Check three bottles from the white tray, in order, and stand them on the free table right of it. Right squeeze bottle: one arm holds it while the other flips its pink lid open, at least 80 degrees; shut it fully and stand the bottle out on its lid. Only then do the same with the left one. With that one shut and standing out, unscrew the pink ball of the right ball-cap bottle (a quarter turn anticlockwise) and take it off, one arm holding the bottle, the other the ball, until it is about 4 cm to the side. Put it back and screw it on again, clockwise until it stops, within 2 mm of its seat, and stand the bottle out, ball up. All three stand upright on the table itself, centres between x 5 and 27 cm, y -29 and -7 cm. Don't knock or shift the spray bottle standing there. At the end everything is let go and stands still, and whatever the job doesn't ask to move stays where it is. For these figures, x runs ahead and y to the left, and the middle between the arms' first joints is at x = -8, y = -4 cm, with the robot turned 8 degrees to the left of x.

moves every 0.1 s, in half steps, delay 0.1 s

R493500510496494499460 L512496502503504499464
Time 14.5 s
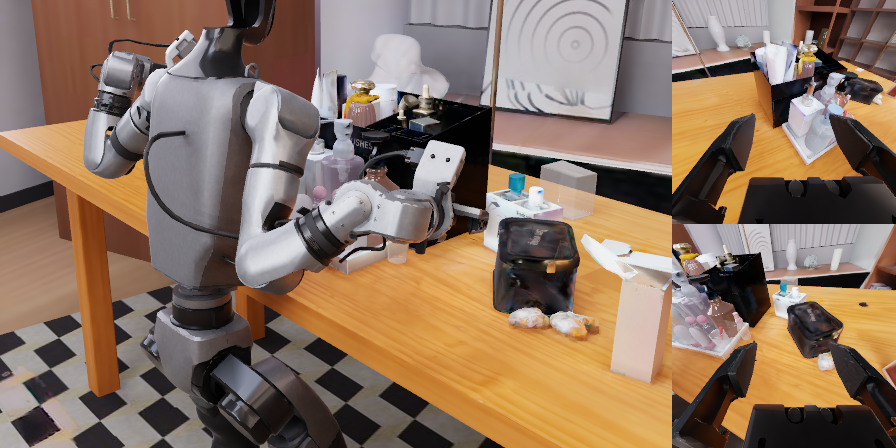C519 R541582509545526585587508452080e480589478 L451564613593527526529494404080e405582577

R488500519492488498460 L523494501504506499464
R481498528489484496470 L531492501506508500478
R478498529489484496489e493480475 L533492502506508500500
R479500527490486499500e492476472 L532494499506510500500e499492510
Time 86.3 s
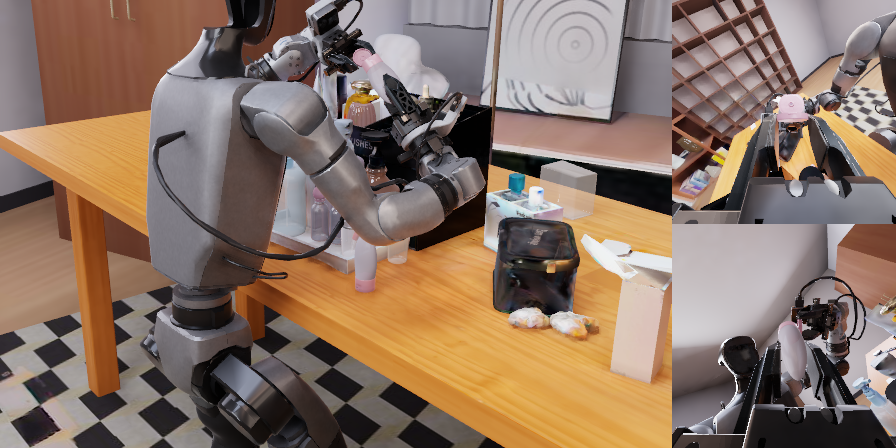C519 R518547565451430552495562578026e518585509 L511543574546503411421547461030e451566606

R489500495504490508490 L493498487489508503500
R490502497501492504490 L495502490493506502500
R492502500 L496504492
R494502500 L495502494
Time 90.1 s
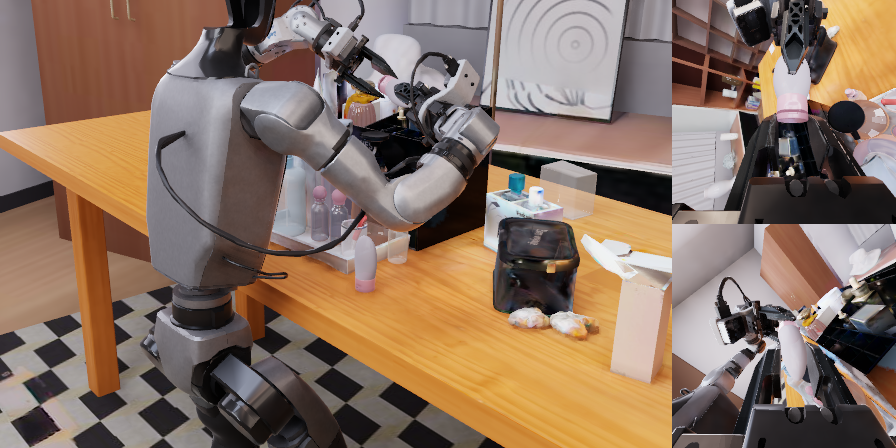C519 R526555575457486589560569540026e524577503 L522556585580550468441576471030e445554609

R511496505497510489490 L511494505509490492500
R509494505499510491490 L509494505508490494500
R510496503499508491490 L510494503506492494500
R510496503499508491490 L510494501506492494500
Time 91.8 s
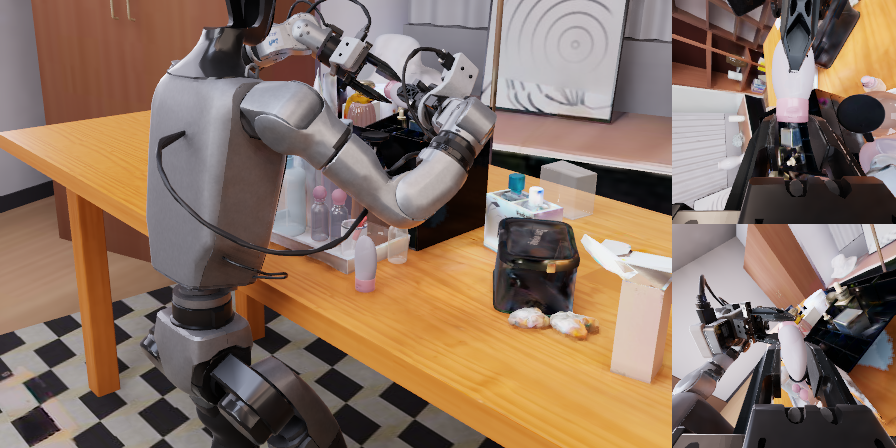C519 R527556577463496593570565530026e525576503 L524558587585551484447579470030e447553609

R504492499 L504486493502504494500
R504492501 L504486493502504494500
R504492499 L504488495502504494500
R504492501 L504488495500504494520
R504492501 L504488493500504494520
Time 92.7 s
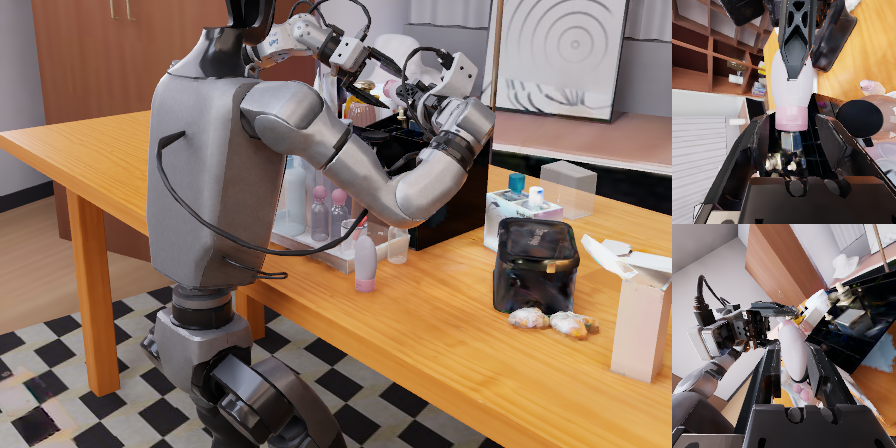C519 R527556577463496593570564531026e525576503 L525558585585550482447580471050e448553609

R506494500 L501488503
R506494500 L495482496
R506496500 L486474491
R506496500 L482468490
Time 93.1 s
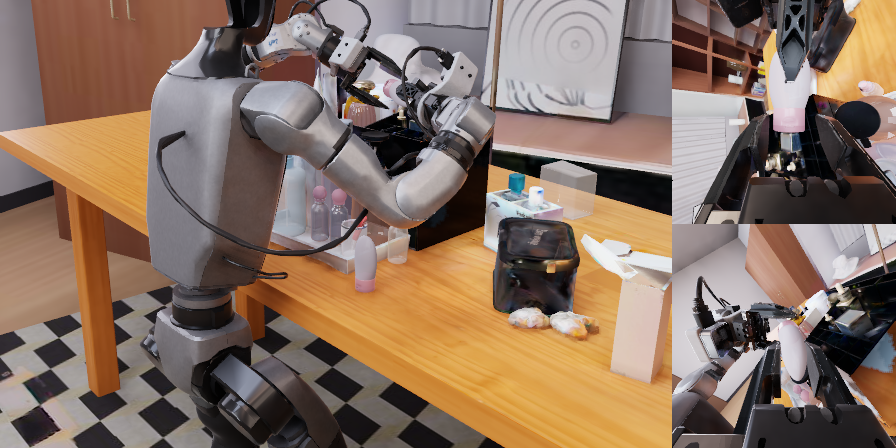C519 R527555577463495593570564531026e525576503 L524558584585550481447579471050e447553609

R506496500 L480468492
R506496500 L480468490
R506496500 L480468490
R505504489493498489490 L485474500492496498500
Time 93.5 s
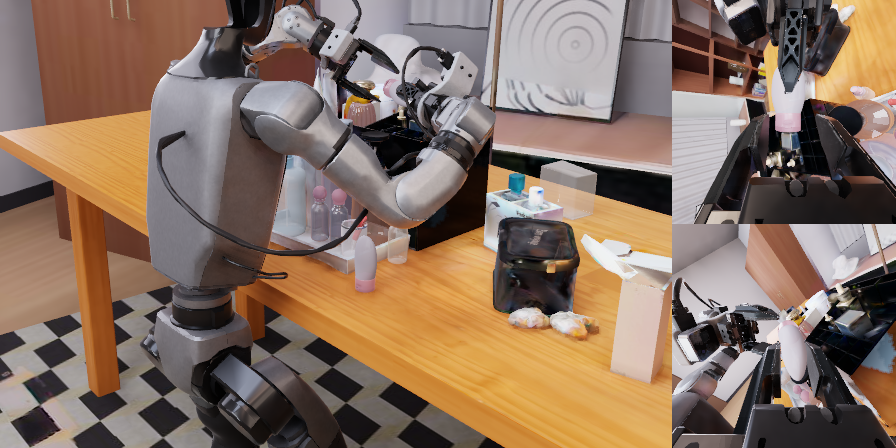C519 R527555577463495593570564531026e525576503 L520554581585550481447580472050e447551609

R507512479486492479490 L488482511486496498500
R508518480484492478490 L495486517484496497500
R511522478483494480490 L496486520482494497500
R510524476481492479490 L497484518480494496500
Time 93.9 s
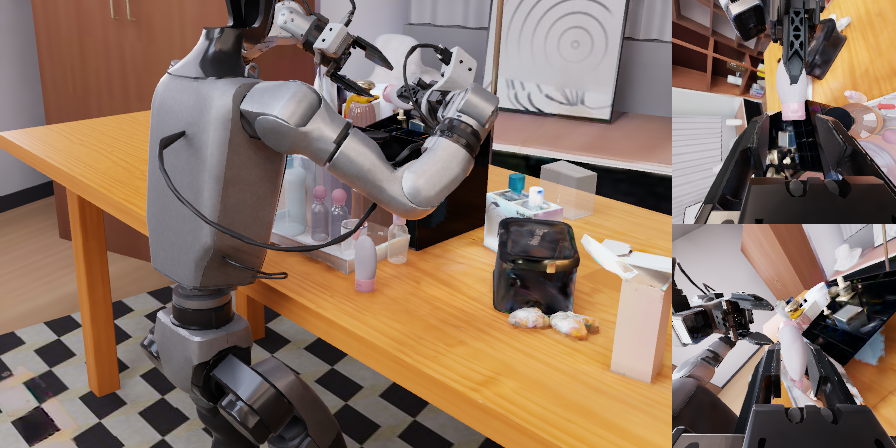C519 R527557574458505591575559531026e527571501 L518553581584549479446577466050e445551609

R511518478483494480490 L497486518484494497500
R509518478482492478490 L496484520482494497500
R510522476482492476490 L495484522482494498500
R513520479484494478490 L496486520482494497500
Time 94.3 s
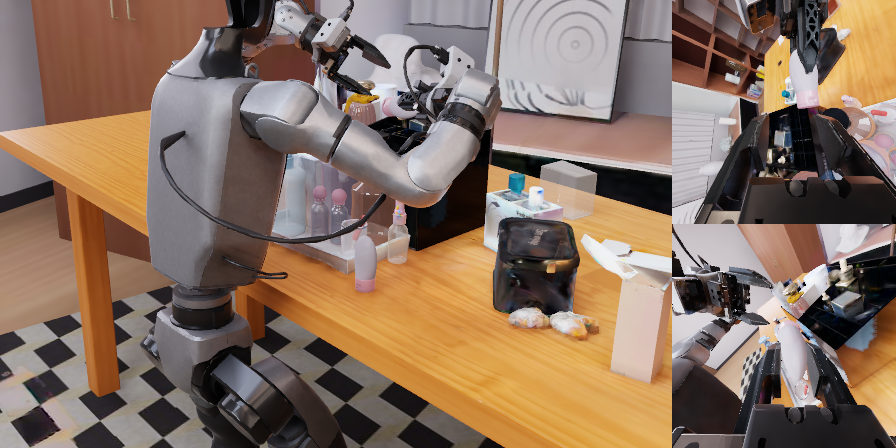C519 R527560570453520586579552531026e529566498 L517552583584548476446573457050e444553609

R511518478484494478490 L497486518482494497500
R510518476483492474490e504460480 L496486520480494498500
R512516476484494476490 L496484520484494497500
R511518478484492476490 L495486522484494497500
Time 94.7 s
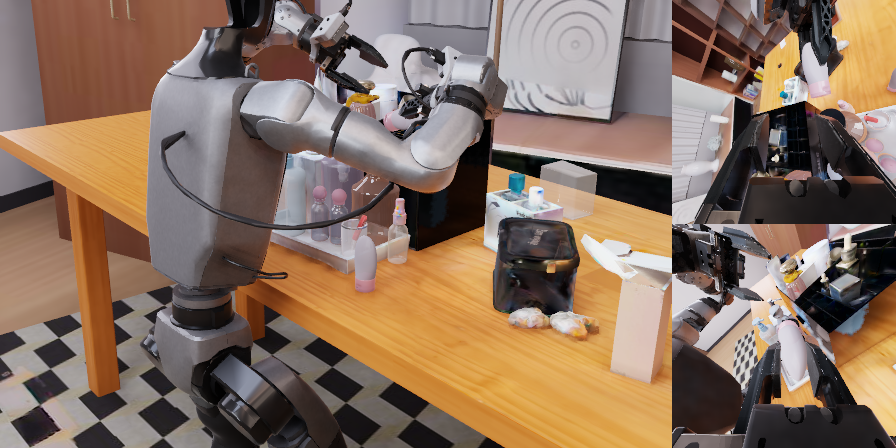C519 R528563565452536580584545530026e530559495 L516552585584546472446567449050e442554609

R509518478484492476490 L494488519482494498500
R513516479486494477490 L497488518482496498500
R513516477484494476490 L496486520482496498500
R514516475484492472490 L493488521482494498500
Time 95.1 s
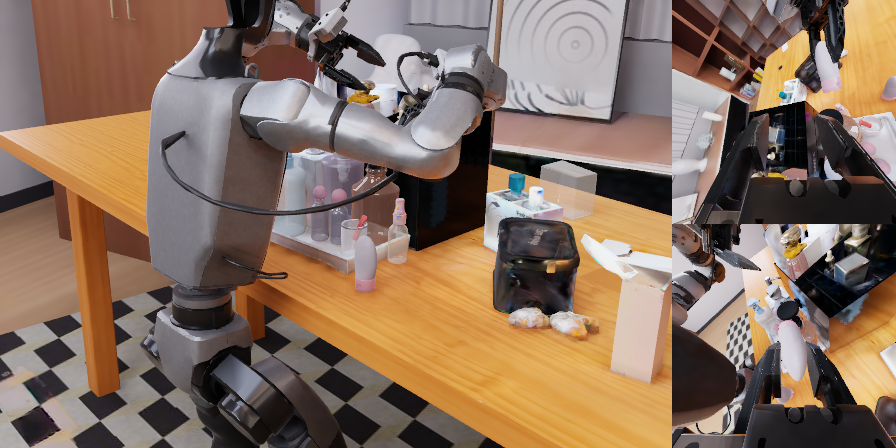C519 R527566562451549573587538533026e530554493 L515551587584544470447561441050e441555609

R513514477485494474490 L495486517484494497500
R513518477485492474490 L495486517482494497500
R514518475483492474490 L495488522480494498500
R515514478485494474490 L495488522482494498500
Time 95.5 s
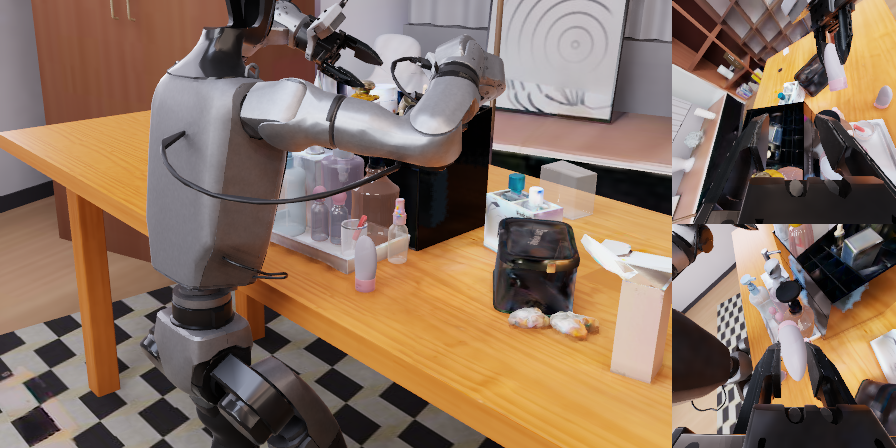C519 R528569557454562564589529535026e530550492 L514551589585542467447554435050e440557609

R513514477485494474490 L494488519484494499500
R517516474483492474490 L492488518482494498500
R518514476487494475490 L494490519484494499500e501512498
R518516476485494474490 L494488519482494498500e501512498
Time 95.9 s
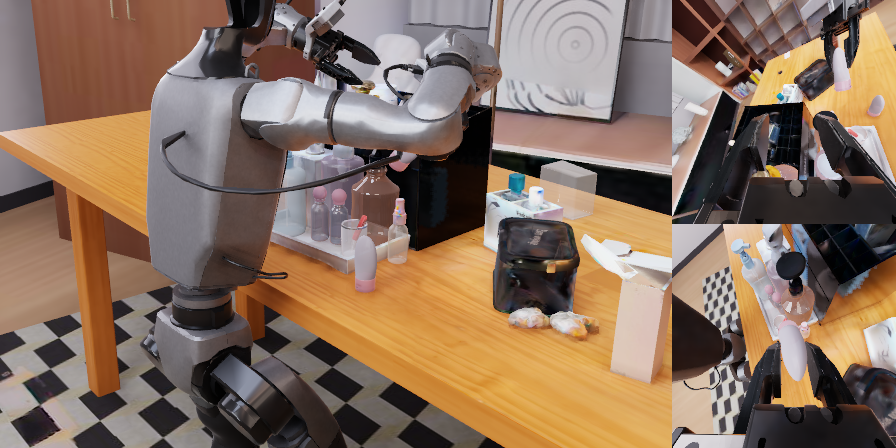C519 R528572553460574554590521539026e530547491 L513550591585539464448547428050e439558609

R516516476484492472490 L494488519482494498500
R515514478485494474490 L493490521484494499500
R515516478487494475490 L496490513490496499500
R516518476485494474490 L499492510494498498500
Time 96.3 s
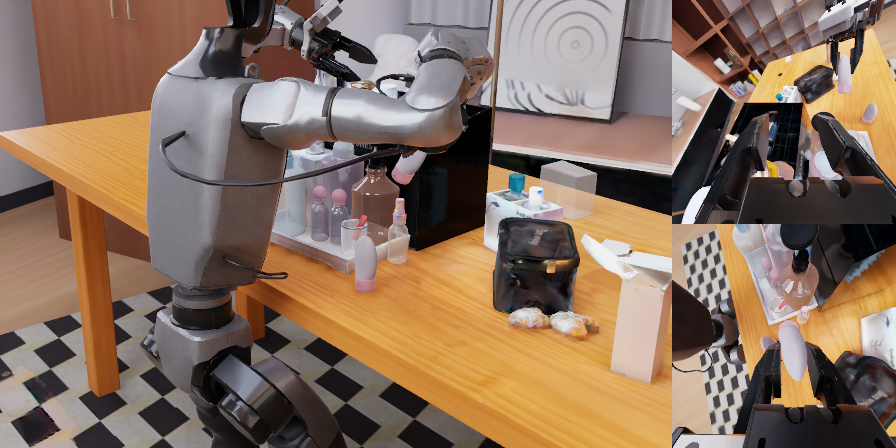C519 R529575549467584543589513543026e529544490 L512550593585537463449539423050e439559609

R517516478487492475490 L500494506
R517520478487492475490 L500492506
R519522479487494475490e492484491 L501492504
R517524478487494475490e492482491 L501492504
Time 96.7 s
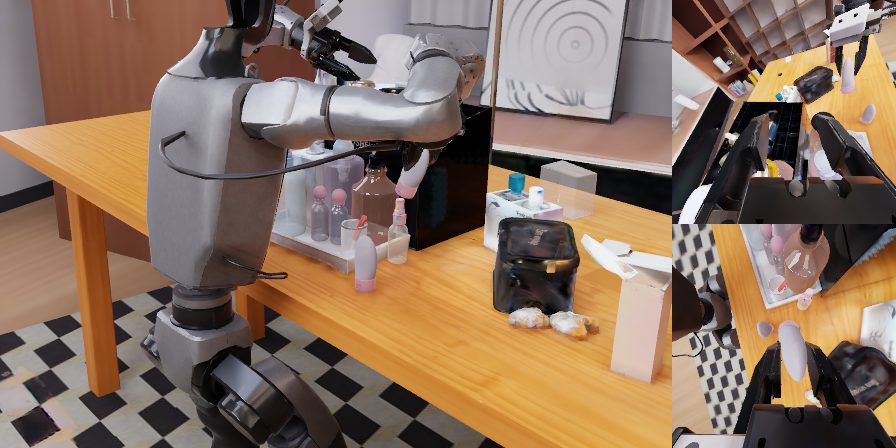C519 R529579545475591533587507549026e528543489 L512550593585537462449538423050e439559609

R515518486491496481490 L501492504
R510524487492496487490 L501492504
R514522490494498486490 L501492504
R519526487493498481490 L501492504
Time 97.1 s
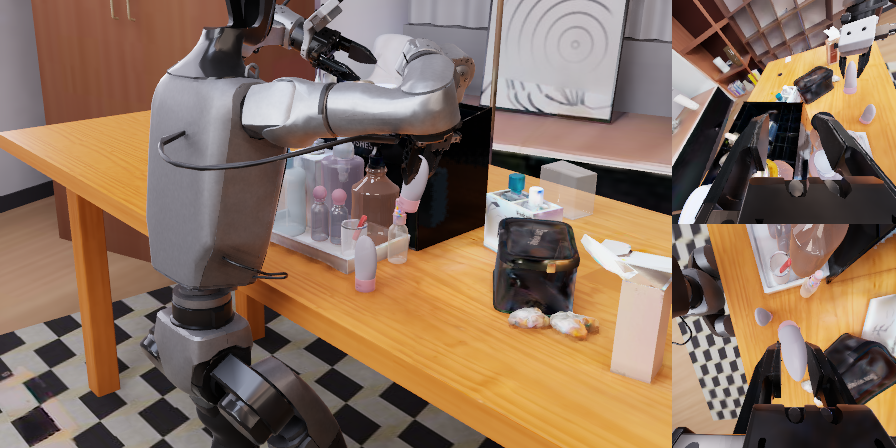C519 R529583541481595525585503553026e528541488 L512550593585536462449538422050e439559609

R517528484491498481490 L499494504
R517530484491498481490 L499494502
R518520491494500486490
R516522495497502489490
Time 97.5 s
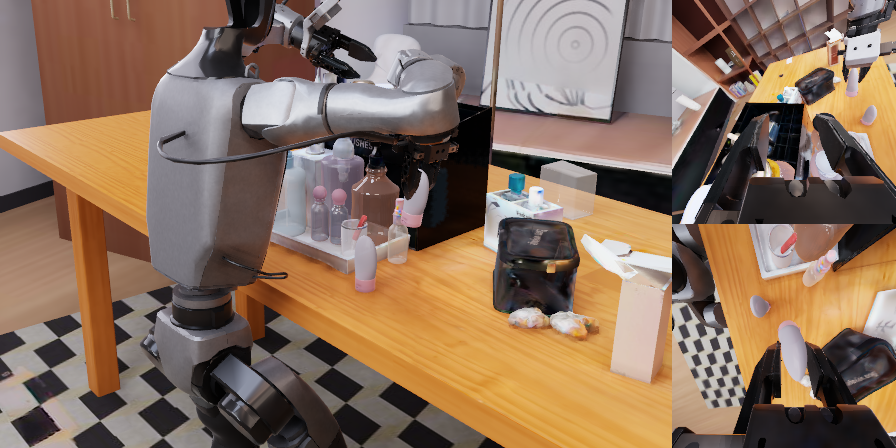C519 R530588539488597519583499556026e528541488 L512549594586535463450538422050e439559609

R516524497499502491490
R516530495499500491490
R516530495499500491490
R516532497499500489490
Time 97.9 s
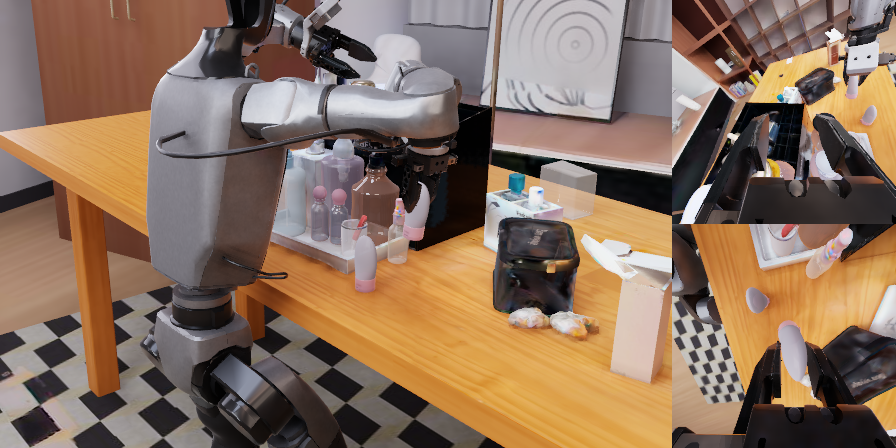C519 R530593537491598517582498557026e528543488 L512549594586535463450538422050e439559609

R514532496499500489490
R514532496497500489490
R516524497499500491490
R515526498499500491490
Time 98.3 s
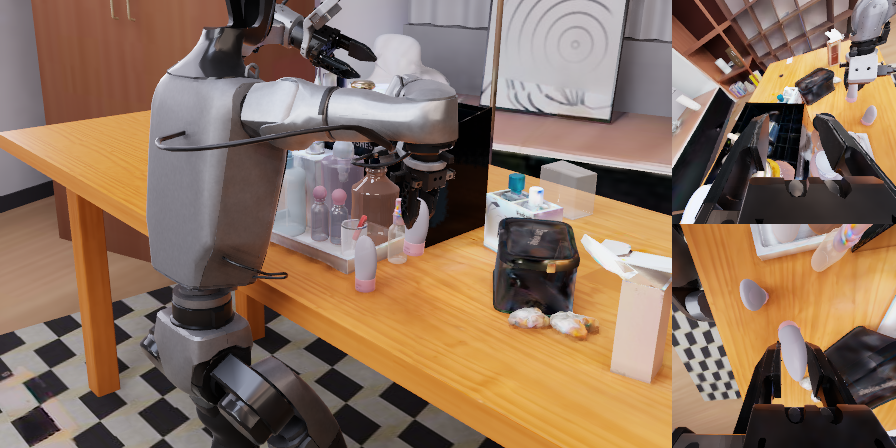C519 R530599537494599515581497558026e528545488 L512549594586535463450538422050e439559609

R516526497499502491490
R516528497499502491490
R516526495499502491490
R516524497499500491490
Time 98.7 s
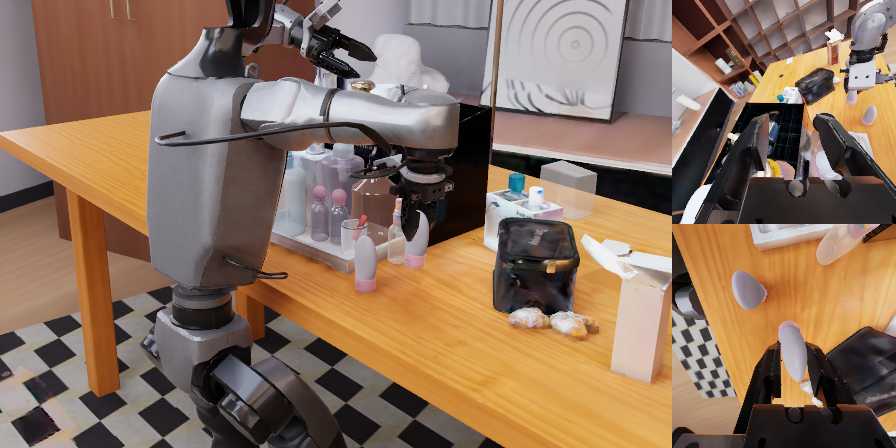C519 R530603536495599513581496559026e529547489 L512549594586535463450538422050e439559609

R513520498500500492490
R513520498500500492490
R513518498500500492490
R513516500500500492490
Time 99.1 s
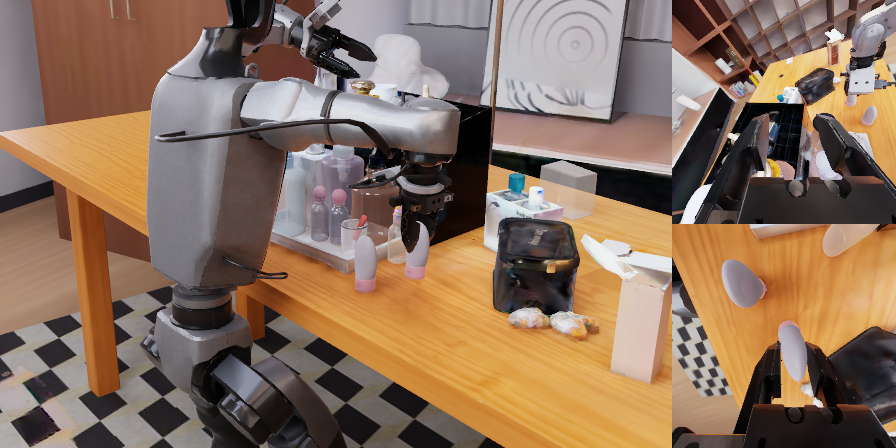C519 R531607535497599512580495559026e529549489 L512549594586535463450538422050e439559609

R513514500500502494490
R513512498500502494490
R513512498500502494490
R515510498500502494490
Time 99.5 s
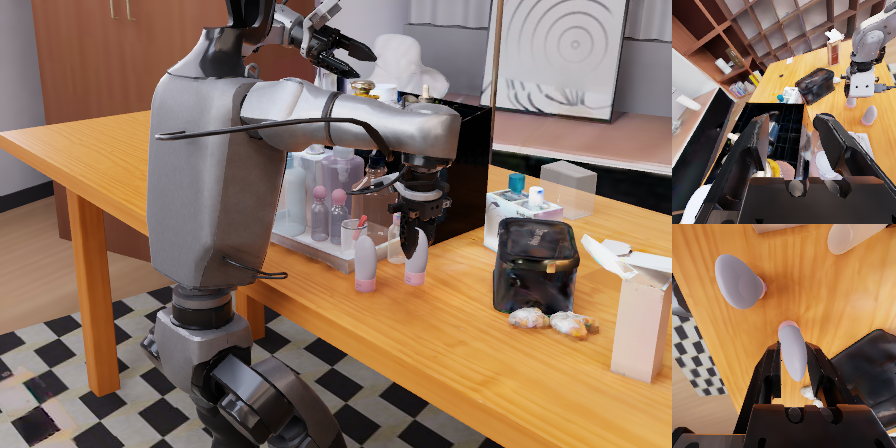C519 R530610535498599511580495560026e529550489 L512549594586535463450538422050e439559609

R515508500500502494490
R515508498502502494490
R515510498502504494490
R515510498
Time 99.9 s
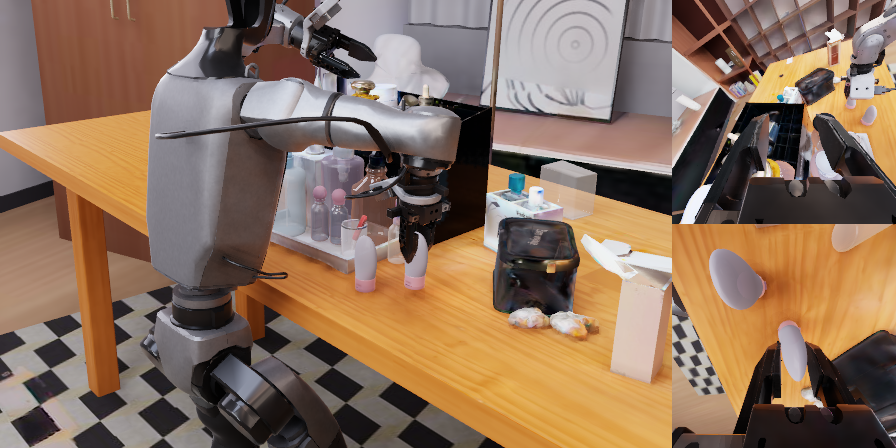C519 R530611535499599511579495561026e529551490 L512549594586535463450538422050e439559609

R516508501502502494490
R515510500
R514510502
R515510500
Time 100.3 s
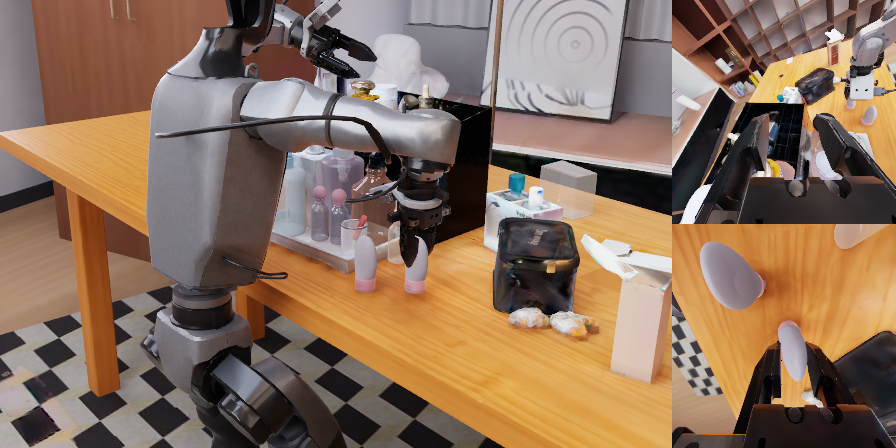C519 R530613535499599511579494561026e529552489 L512549594586535463450538422050e439559609

R515510500
R513508500
R513506500
R515502500
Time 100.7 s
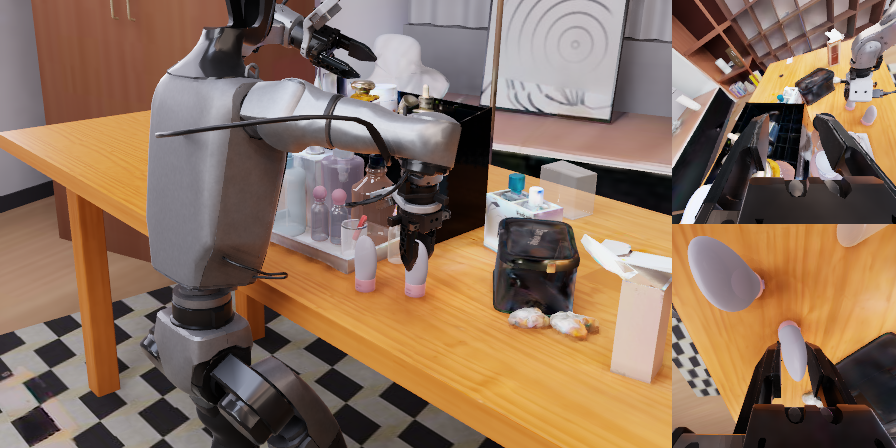C519 R530614535499599511579494561026e529553490 L512549594586535463450538422050e439559609

R515502500
R513500500
R513500500
R513500500
R513500500
R513500500
R513500500
R513500500
R513500500
R513500500
R508500500
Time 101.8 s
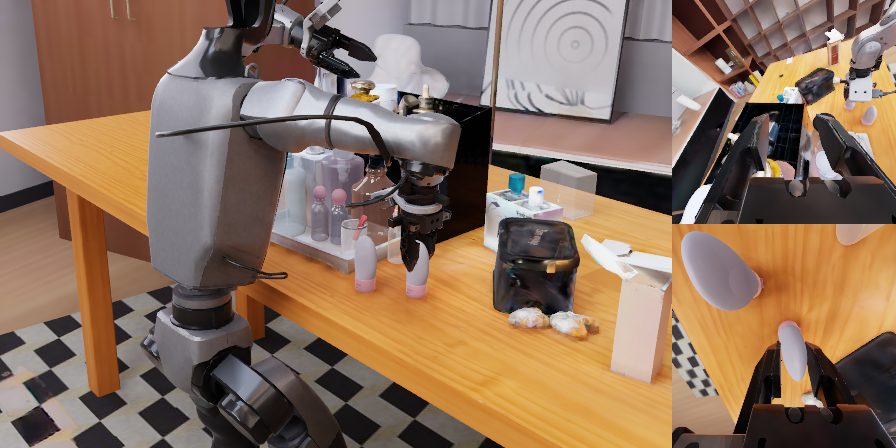C519 R531614535500599511579493561026e529553490 L512549594586535463450538422050e439559609

R506500500
R504500499
R504500499
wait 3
R502500501500500500518
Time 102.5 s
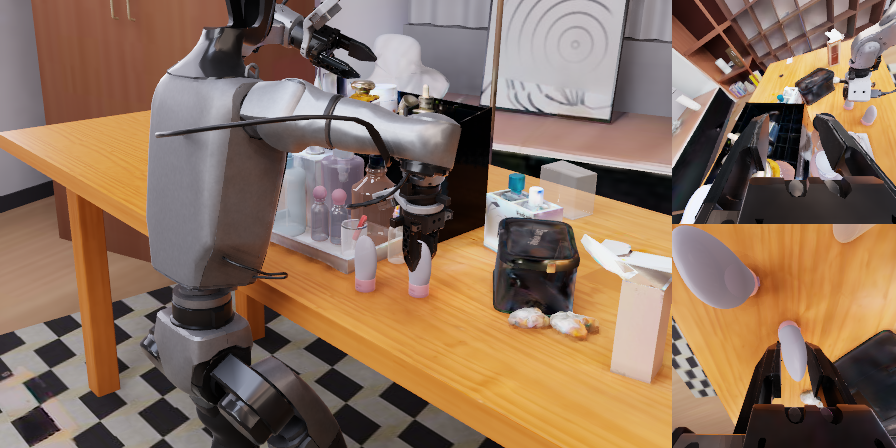C519 R532614535501599512579492560026e529553489 L512549594586535463450538422050e439559609

R500500500500500500518
R499454497500500500513
R496408492
R483390501515508507500
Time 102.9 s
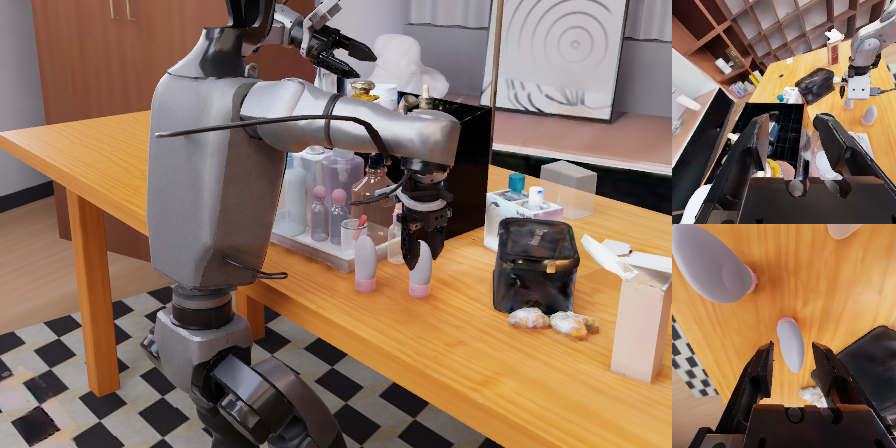C519 R533610534503599511580491559042e528551488 L512549594586535463450538422050e439559609

R470402509526516512500
R462424522535522515500
R462436528538522514500
R457454537539522516489
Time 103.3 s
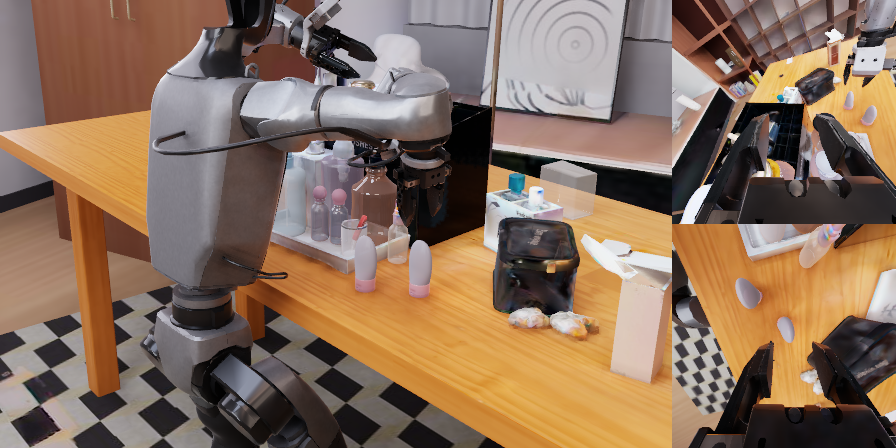C519 R530594535500597525587487548042e525542483 L512549594586535463450538422050e439559609

R455462545539522514489
R448474553539522514494
R446482552537524516500e505526497
R441492555539524516500e513542506
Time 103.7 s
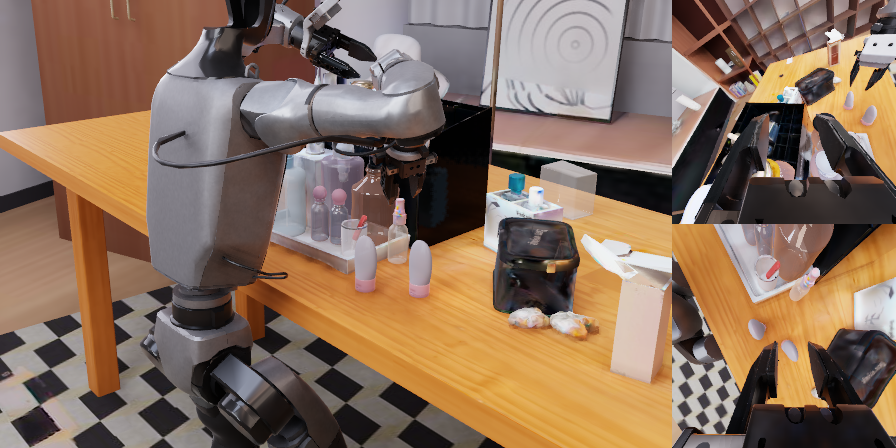C519 R523589542499589546593484532032e522541480 L512549594586535463450538422050e439559609

R441498555537526516500
R442500557536526513500
R438504558535526515500
R435510555534526519500
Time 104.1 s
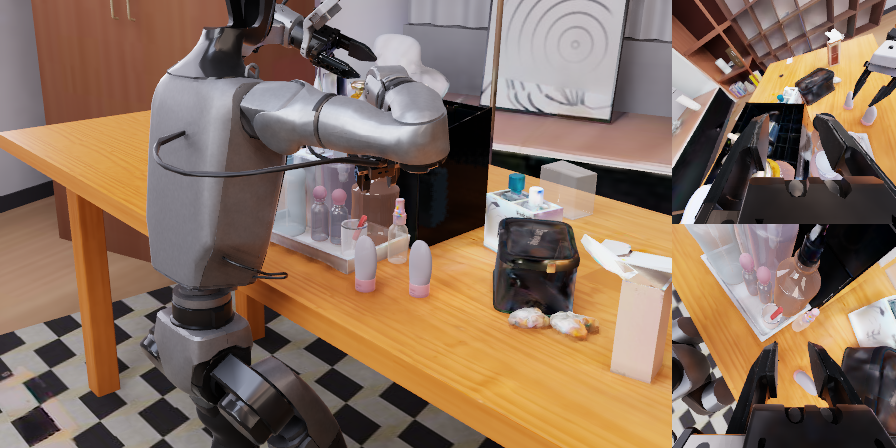C519 R514589553502575566598485514032e525551483 L512549594586535463450538422050e439559609

R437510554534526519500
R443514555533526516500
R446516552530520511500
R478512531518516497500
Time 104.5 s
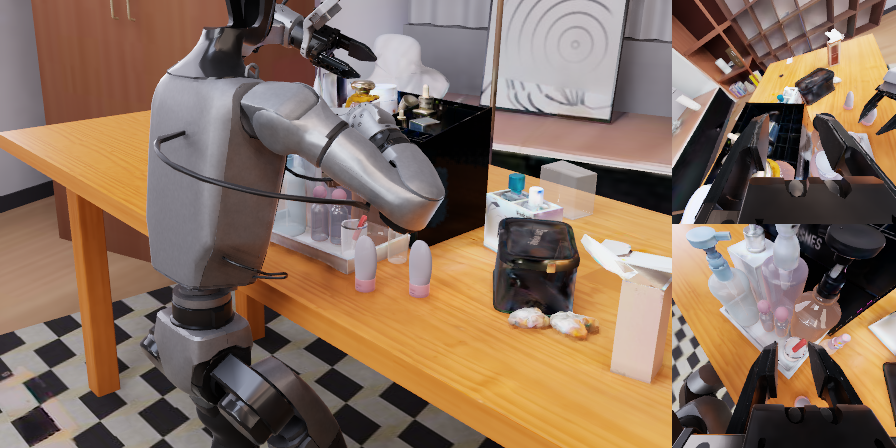C519 R503590565505559580600498496032e524573493 L512549594586535463450538422050e439559609

R490520526512510495500
R490522526509504499500
R487524529508502500500
R490520524506502500500
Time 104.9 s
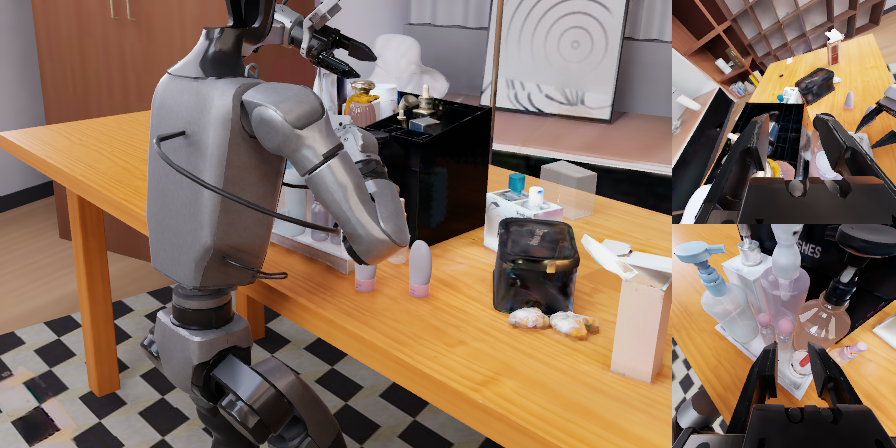C519 R502593570513552585599498487032e514586498 L512549594586535463450538422050e439559609

R487516521
R486512517504500501500
R484508512
R482506509505498504500
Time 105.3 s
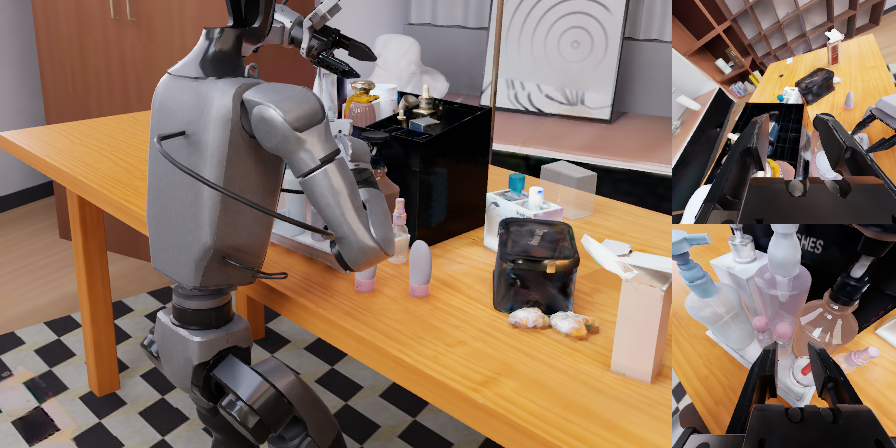C519 R502596573516550585599497483032e511589499 L512549594586535463450538422050e439559609

R482504509505496504500e501500498
R482504511505496506500e503498499
R482504511503496503500
R481502513505496504500
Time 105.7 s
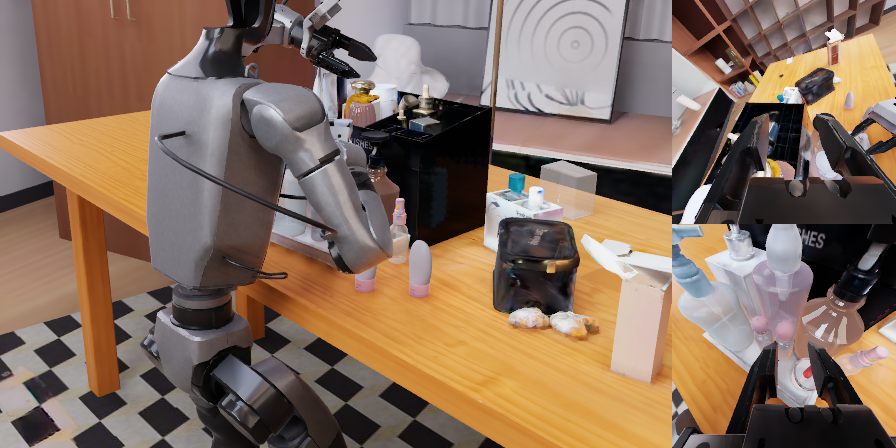C519 R502598575517549585598498482032e510589498 L512549594586535463450538422050e439559609

R482500509505496504500
R484496505503496503500
R482496503503494503500
R483496501503494505500
